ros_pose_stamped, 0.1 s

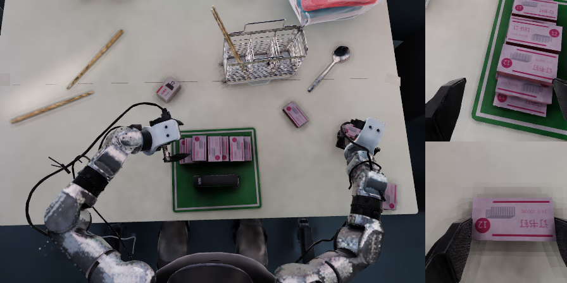R 343 -395 23, 64 -29 -71, -40 -91 1, 68. L 320 73 82, 17 -74 -65, -98 -22 -1, 78. Camera 149 7 863, 21 -1 -98, -1 -100 1
right_pose: {position: {x: 0.3432, y: -0.3946, z: 0.0233}, orientation: {x: 0.905, y: -0.188, z: 0.373, w: 0.085}}
right_gripper: {position: 0.0676}
left_pose: {position: {x: 0.3201, y: 0.0728, z: 0.0824}, orientation: {x: 0.708, y: -0.568, z: 0.330, w: 0.259}}
left_gripper: {position: 0.0781}

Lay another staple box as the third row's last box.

right_pose: {position: {x: 0.3400, y: -0.3711, z: 0.0369}, orientation: {x: 0.915, y: -0.127, z: 0.379, w: 0.055}}
right_gripper: {position: 0.0265}
left_pose: {position: {x: 0.3244, y: 0.1010, z: 0.0838}, orientation: {x: 0.740, y: -0.539, z: 0.323, w: 0.240}}
left_gripper: {position: 0.0791}
